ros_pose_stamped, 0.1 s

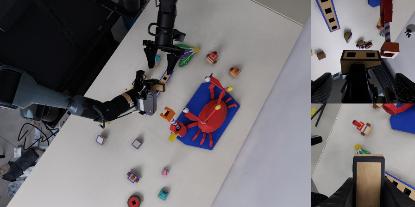R 325 -2 190, 26 81 -53, 40 -59 -70, 31. L 310 56 230, 35 -72 -60, 88 4 47, 78. Camera 453 -195 964, -12 18 -98, 84 55 0
right_pose: {position: {x: 0.3247, y: -0.0023, z: 0.1899}, orientation: {x: -0.867, y: -0.123, z: -0.211, w: 0.435}}
right_gripper: {position: 0.0308}
left_pose: {position: {x: 0.3095, y: 0.0557, z: 0.2296}, orientation: {x: 0.683, y: 0.577, z: -0.110, w: 0.435}}
left_gripper: {position: 0.0775}

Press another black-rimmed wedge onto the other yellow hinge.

right_pose: {position: {x: 0.3250, y: -0.0024, z: 0.1916}, orientation: {x: -0.866, y: -0.124, z: -0.212, w: 0.435}}
right_gripper: {position: 0.0000}
left_pose: {position: {x: 0.3067, y: 0.0544, z: 0.2411}, orientation: {x: 0.680, y: 0.572, z: -0.119, w: 0.443}}
left_gripper: {position: 0.0785}
